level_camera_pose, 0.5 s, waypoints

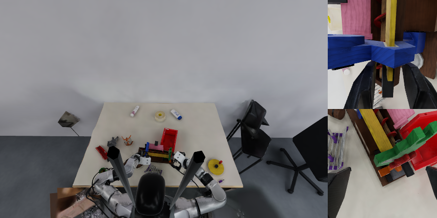R 79 920 340, -62 62 47, 52 -12 84, 82. L -140 946 391, 25 69 68, -12 72 -69, 29. Camera 1061, 1 76 65, 100 -1 0
R520730335438562547552488584082 L465737348525569568488572431029

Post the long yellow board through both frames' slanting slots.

R520730335438562547552488584083 L459735348521569569489572432030
